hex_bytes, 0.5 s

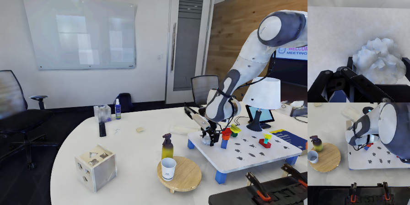R 349 554 845, 0 100 7, -30 -6 95, 77. Camera 662, 1 34 94, 100 -3 0

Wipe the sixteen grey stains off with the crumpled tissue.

99A97C83483F83C83E941
